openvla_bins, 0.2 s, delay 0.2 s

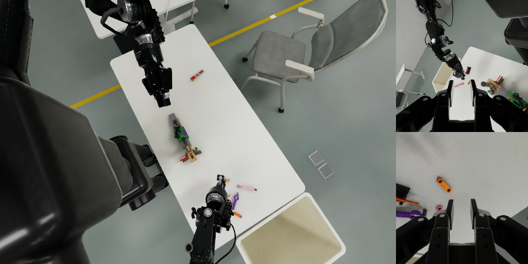R 115 229 711, 32 -11 94, 4 -99 -13, 25. L -107 -91 492, 25 94 25, -69 -1 73, 30. Camera 846, 0 -23 -97

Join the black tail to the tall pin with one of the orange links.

133 131 140 109 120 106 76 128 127 126 125 131 129 84
